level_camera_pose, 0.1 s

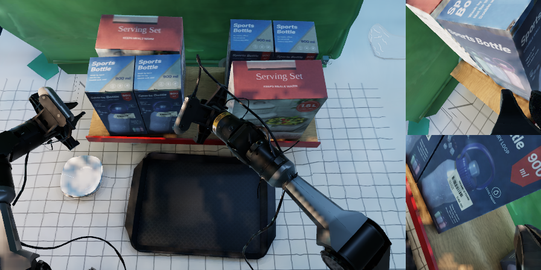R -17 674 414, -45 53 72, 40 -60 69, 0. L -306 671 393, 39 54 75, 59 47 -65, 19. Camera 964, 0 90 44, 100 0 0
R496668353455553572540440569000 L423668348539554575559547435019

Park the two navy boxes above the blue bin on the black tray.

R496669355455553572540440569000 L423668351539554575559547435000
